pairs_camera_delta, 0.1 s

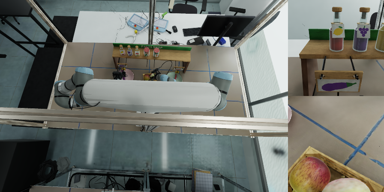R 111 -250 1610, -34 -22 92, 80 -57 16, 74. L -262 -289 1439, 6 -77 64, 100 6 -3, 62. Camera 1540, -1 -29 -96

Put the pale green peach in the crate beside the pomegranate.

R: position x=-2 y=+1 z=+3 rotation rx=+0.0 ry=-0.2 rz=+0.0 grip=-20 | L: position x=+0 y=+0 z=+0 grip=+1
